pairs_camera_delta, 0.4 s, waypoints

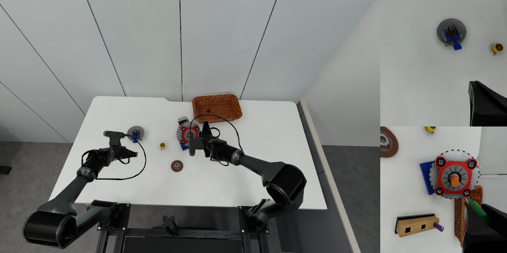R 53 45 937, -27 -17 95, -8 -98 -20, 18. L -308 114 911, 3 2 100, 99 10 -3, 0. Camera 1014, 2 -52 -85

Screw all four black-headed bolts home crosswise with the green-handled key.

R: position x=+1 y=-21 z=+32 rotation rx=+8.0 ry=+5.1 rz=-23.1 grip=-18 | L: position x=+0 y=+0 z=+0 rotation rx=-0.1 ry=-0.2 rz=+0.1
